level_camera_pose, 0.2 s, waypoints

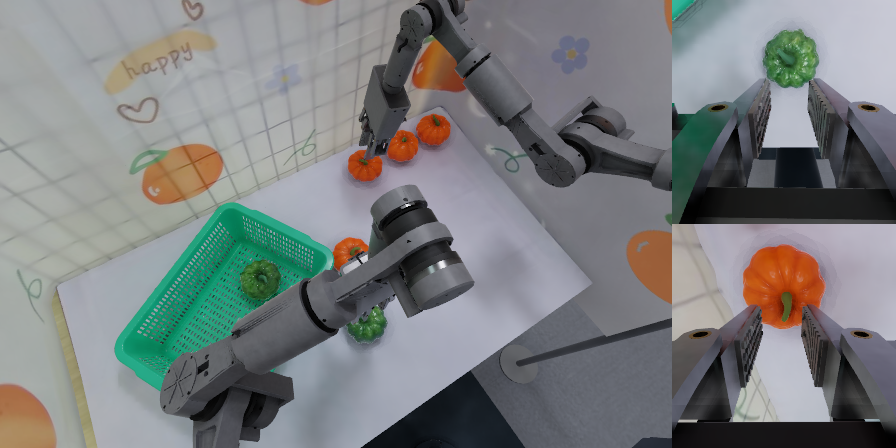R 70 669 529, -13 99 10, 26 13 -96, 27. L 57 602 155, 1 100 0, 86 -1 51, 26. Camera 775, 0 89 45, 100 0 0
R518667382487599510526513404027 L514651289501600500586499551026

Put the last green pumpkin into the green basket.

R518667382487599510526513404029 L516650289500600500586500551029
